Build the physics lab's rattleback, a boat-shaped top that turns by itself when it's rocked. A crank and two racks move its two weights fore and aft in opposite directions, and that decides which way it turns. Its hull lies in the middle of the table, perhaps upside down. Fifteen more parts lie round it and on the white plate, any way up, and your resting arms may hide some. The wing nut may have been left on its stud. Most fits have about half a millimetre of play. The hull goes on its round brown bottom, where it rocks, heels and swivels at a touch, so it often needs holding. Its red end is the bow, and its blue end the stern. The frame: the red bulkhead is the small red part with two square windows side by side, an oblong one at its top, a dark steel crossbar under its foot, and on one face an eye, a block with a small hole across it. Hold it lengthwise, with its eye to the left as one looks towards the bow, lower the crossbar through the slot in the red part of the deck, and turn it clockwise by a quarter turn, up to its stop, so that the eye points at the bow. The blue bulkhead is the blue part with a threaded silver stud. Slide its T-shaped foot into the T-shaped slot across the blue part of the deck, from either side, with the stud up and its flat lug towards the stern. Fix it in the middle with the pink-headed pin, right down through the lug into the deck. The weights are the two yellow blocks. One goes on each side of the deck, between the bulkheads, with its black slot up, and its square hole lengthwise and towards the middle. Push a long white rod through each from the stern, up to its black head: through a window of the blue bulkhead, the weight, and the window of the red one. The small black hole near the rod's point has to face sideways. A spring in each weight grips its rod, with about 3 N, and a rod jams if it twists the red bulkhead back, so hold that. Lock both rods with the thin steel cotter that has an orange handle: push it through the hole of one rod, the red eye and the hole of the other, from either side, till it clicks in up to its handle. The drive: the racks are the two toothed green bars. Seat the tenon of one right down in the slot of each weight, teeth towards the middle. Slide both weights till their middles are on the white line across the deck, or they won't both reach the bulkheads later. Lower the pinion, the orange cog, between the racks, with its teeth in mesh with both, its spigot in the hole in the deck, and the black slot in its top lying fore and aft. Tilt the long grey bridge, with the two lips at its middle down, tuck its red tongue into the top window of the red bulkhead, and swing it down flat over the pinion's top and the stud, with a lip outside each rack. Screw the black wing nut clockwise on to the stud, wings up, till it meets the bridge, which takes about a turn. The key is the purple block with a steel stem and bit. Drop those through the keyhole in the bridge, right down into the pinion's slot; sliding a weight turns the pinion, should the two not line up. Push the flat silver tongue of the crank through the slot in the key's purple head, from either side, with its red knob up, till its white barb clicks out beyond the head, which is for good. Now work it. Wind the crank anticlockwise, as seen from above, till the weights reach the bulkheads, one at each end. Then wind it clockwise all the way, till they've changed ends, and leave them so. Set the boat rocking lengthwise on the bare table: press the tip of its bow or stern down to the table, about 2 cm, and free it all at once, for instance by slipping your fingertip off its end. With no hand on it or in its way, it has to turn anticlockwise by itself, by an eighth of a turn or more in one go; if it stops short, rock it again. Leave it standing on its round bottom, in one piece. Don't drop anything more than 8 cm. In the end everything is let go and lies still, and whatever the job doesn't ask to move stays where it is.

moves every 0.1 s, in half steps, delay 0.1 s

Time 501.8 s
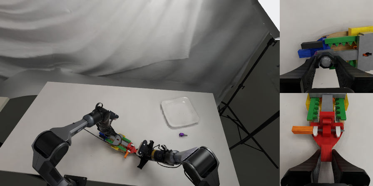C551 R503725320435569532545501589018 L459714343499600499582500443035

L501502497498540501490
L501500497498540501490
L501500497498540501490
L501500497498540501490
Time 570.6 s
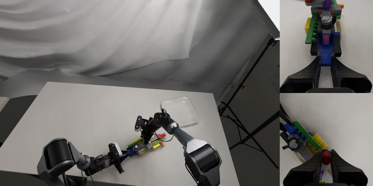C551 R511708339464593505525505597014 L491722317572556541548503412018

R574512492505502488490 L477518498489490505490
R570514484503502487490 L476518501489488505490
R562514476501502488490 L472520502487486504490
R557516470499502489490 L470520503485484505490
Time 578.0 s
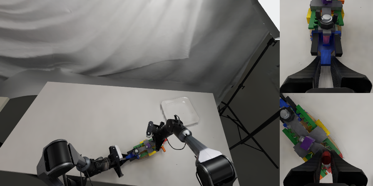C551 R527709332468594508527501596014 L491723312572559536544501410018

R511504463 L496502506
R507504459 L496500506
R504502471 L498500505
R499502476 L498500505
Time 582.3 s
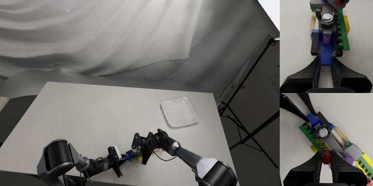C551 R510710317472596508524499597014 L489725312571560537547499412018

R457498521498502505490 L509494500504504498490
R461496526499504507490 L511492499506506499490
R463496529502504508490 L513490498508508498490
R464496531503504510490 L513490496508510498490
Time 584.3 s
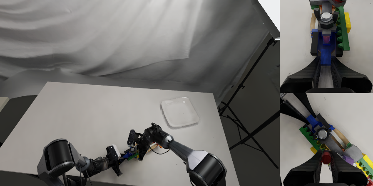C551 R507710320475597503522503597014 L487726314568562539551499414018

R508492507509508513490 L515490495505506496490
R504494507505506511490 L515490495502506495490
R500494509504506507490 L515490495499504494490
R499494512503504505526 L515490495496502493490
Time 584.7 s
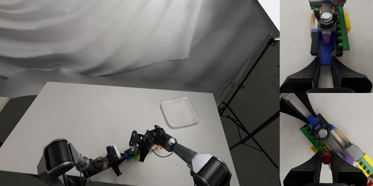C551 R507710319471596506524501597014 L487726314568562539549502413018

R497494513503504505526 L515490495496502493490
R497494513504504505520 L515490495496502493490
R494490514504504505500 L513490496496500493490
R495492513504502505500 L512490497496500493490
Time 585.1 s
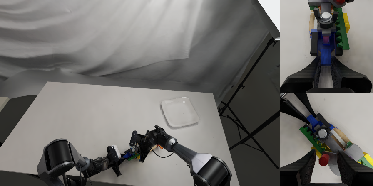C551 R508710319471596506525502597039 L487726313568562539547503412018

R495492509 L512492497496500493490
R497492508 L510492497497500495490
R500476504 L510492497
R501458502 L508492498
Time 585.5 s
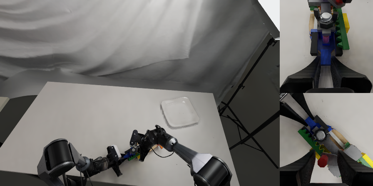C551 R508710320470595507526501597039 L488725313569562538548501412018

R504436500 L506494499500500496514
R507426496 L504494498501500497505
R530442494499508498500 L502496499
R550460493499518498500 L493504499
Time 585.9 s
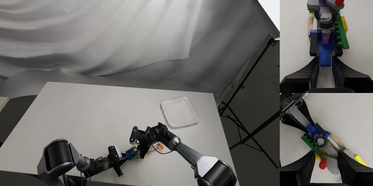C551 R507700321467594509526500597039 L490724313571559538547500412022

R570478492500524500500 L490506503
R580488490497528499500 L490506503
R589496485497530499500 L492506502499498503518
R591498486498534501500 L492504502498498501518
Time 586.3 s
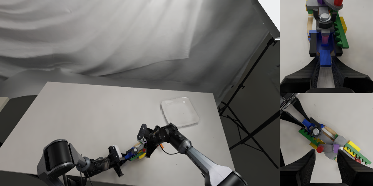C551 R517695321467593514539500592039 L490724313571559537546500411023

R596502486499534503500 L487500500497498504516
R595506489501534502500 L480494496495498507516
R569506491501526502500 L479494494495498509516
R565506492502524504500 L479490493495498512516
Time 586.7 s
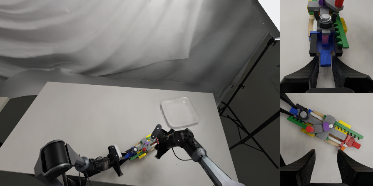C551 R532695320469593521556500583039 L489723313571560538547500412023

R572506493503528505500 L479482493493498512516
R571506494502526504500 L481482494493498512516
R564508493502524504500 L489484496494500510516
R555508495502520504500 L495486498495500507516
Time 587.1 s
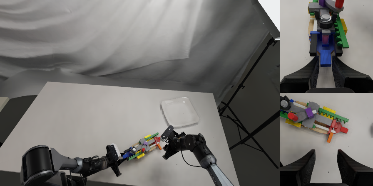C551 R543695319471592527569500573039 L487719312567564536547501412023

R550510493502518504500 L498488501496498506516
R541508493501516502500 L500488500497500504516
R533506495501512502500 L500490500497500504516
R527506496501510502500 L500492500497500504516
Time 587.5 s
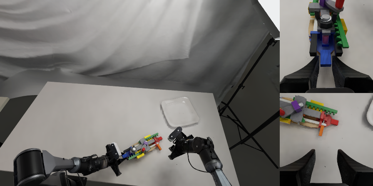C551 R552696319473591531576501565039 L487718312565567535547500412023

R520506495501506502500 L501492502499500503516
R511504495 L506492504499500503476
R503502496 L512492505499500503476
R500502496 L513492505499500503484
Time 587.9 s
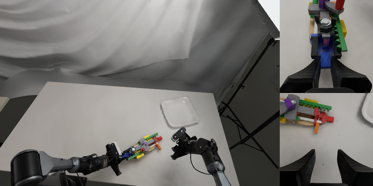C551 R555697319473591533579501562039 L487717312564568535547500412018

R500502496 L517492507500500500483
R498502496 L521492507502502499483
R498502496 L521492506
R498502496 L518492505
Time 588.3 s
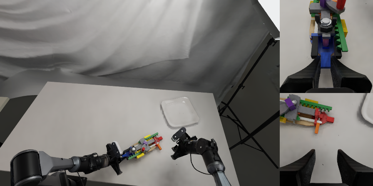C551 R555697319473590533579501562039 L487717313563570535549500413018

R498502496 L515492504
L515492504
L515494504
L515492504
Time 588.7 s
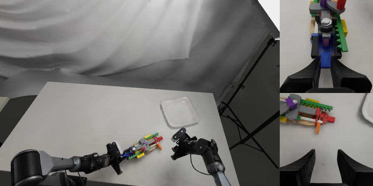C551 R555697319473591533579501562039 L487717313563570535549500413018

L513494503
L510494502
L507496501
L505496502
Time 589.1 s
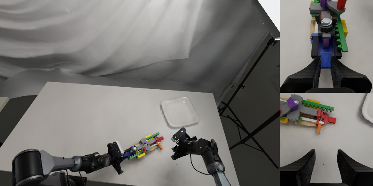C551 R555697319473591533579501562039 L488717313563570535548500412018

L504496500
L504496500
L503496501
L503496501
L503496501
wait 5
L500502500501500497490
L497506499504500494490
L495512498505500488490
L490516498507498488490
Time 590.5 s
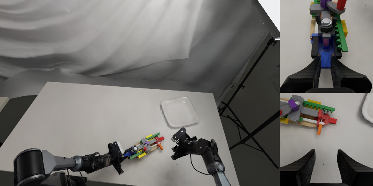C551 R555697319473591533579501562039 L489717313564568535548500412018

L488518499506498486490
L488518499508498485490
L488516499506496486490
L488512499507498488490
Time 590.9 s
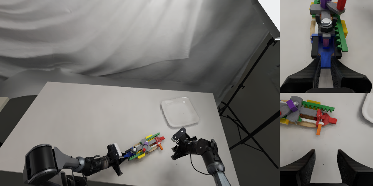C551 R555697319473591533579501562039 L489720313569562537547500412018

L489506501504498494490
L489502501
L490500503
L490500503
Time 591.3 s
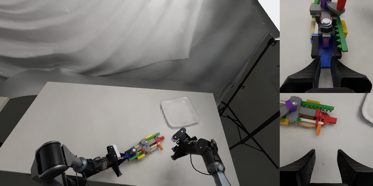C551 R555697319473591533579501562039 L488722313571559538547500412018

L492500502501496497514
L491500500
L491502500
L486514498496496506496
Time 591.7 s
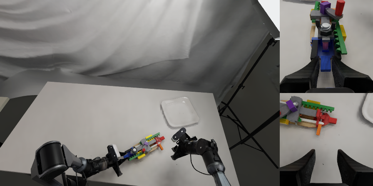C551 R555697319473591533579501562039 L489719313574555539547501412023

L483518497495496507500
L486516498495498507500
L487516495495498507500
L488516495495498507500
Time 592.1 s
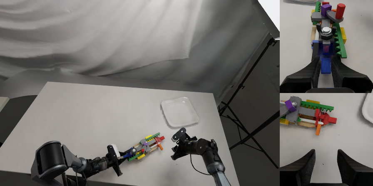C551 R555697319473591533579501562039 L489719313574554540547501412020

L488516495495500507500
L489512496496500506500
L494508496
L493498495
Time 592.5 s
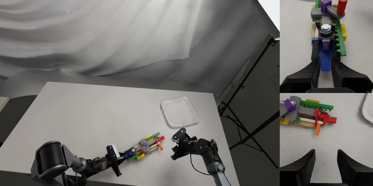C551 R555697319473591533579501562039 L488721313572557539548501412020

L492488493
L491476491496500506500
L490466489493500512500
L493468490489500519500
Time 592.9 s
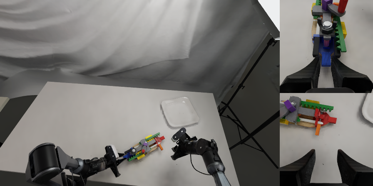C551 R555697319473591533579501562039 L486719312570560539548501412020

L501468493490500520500
L511474499492500520500
L517478503493500517500
L520484508497500508500
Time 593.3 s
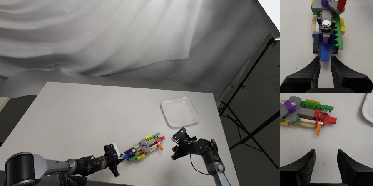C551 R555697319473591533579501562039 L485717310561571535548501412020

L522486509
L520486508503502496481
L517488507503502496481
L513490505501502497493
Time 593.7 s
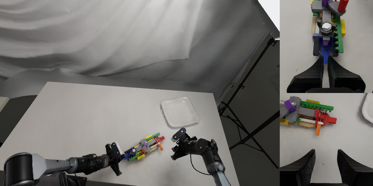C551 R555697319473591533579501562039 L486716311559573534549501413004

L513492505
L513492505
L512492505
L509492505
